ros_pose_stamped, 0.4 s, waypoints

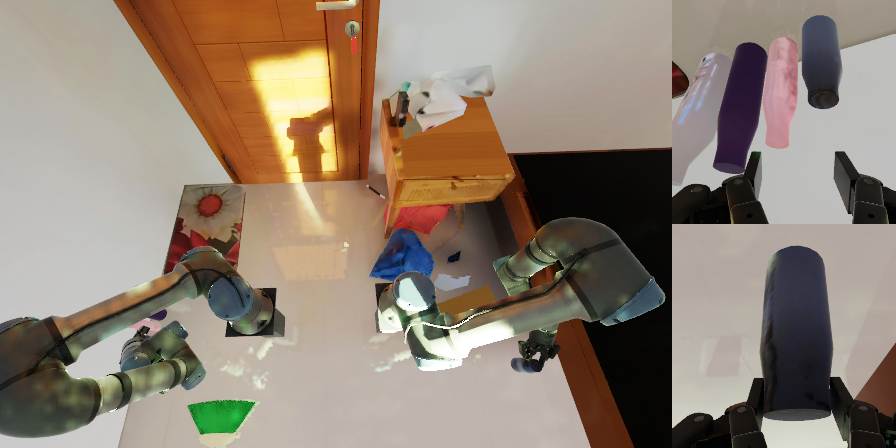R -196 -772 222, -70 4 -72, -7 -100 1, 46. L -55 754 256, 35 58 -74, -90 43 -9, 52. Camera -196 -46 1429, 46 0 -89, -4 -100 -2
right_pose: {position: {x: -0.1963, y: -0.7723, z: 0.2217}, orientation: {x: -0.926, y: 0.035, z: 0.377, w: 0.006}}
right_gripper: {position: 0.0460}
left_pose: {position: {x: -0.0547, y: 0.7539, z: 0.2558}, orientation: {x: -0.509, y: 0.781, z: 0.157, w: 0.326}}
left_gripper: {position: 0.0517}

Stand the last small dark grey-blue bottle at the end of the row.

right_pose: {position: {x: -0.2412, y: -0.6585, z: 0.2784}, orientation: {x: -0.926, y: 0.122, z: 0.354, w: 0.047}}
right_gripper: {position: 0.0055}
left_pose: {position: {x: -0.1209, y: 0.6943, z: 0.2922}, orientation: {x: -0.718, y: 0.653, z: 0.128, w: 0.205}}
left_gripper: {position: 0.0876}
